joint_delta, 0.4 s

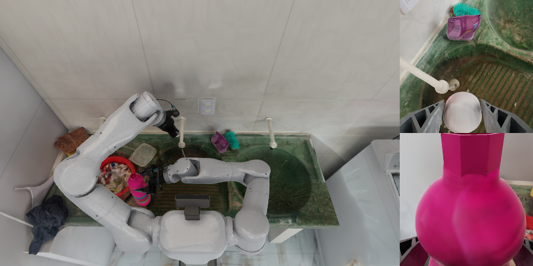R joints -22 -71 6 -112 71 26 5, 234 270 229, -11 94 -34, 99 10 -3, 60. L joints -67 -56 50 -94 -100 54 -45, 419 88 381, 23 -37 -90, -85 -52 -1, 33. Camera -178 -30 1237, 57 1 -82, 1 -100 -1

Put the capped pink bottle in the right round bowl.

R473760528322495480445459 L467468518456417499563467
